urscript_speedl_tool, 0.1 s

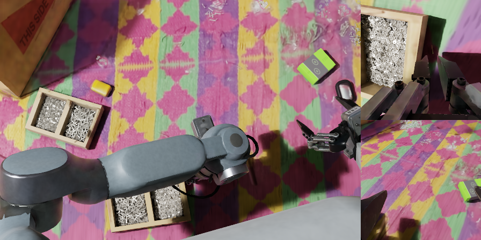R 294 952 284, -41 57 71, 86 -1 51, 101. L 28 1145 156, -19 98 -7, 92 21 32, 12. Camera 1183, 0 96 26, 100 0 0

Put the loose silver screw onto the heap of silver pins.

speedl(in_tool([0.000, 0.000, 0.000, 0.00, 0.00, 0.00]), a=5) # right
rq_move(0) # right
speedl(in_tool([-0.002, 0.005, 0.024, 0.00, 0.00, 0.00]), a=5) # left
rq_move(221) # left
